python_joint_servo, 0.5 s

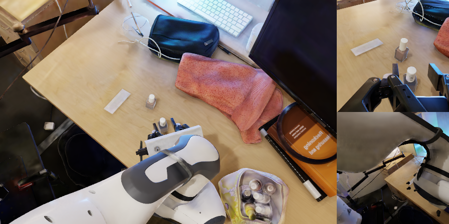R joints -54 45 38 -114 44 125 42, 572 17 108, 14 88 -46, 99 -17 -2, 48. Camera 423 -293 923, 20 38 -90, 89 -46 0
arm.servo_j([-0.946, 0.780, 0.658, -1.988, 0.763, 2.182, 0.741])
arm.gripper.move(0.048)

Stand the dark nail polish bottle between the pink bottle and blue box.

arm.servo_j([-0.949, 0.786, 0.664, -1.983, 0.767, 2.193, 0.726])
arm.gripper.move(0.049)
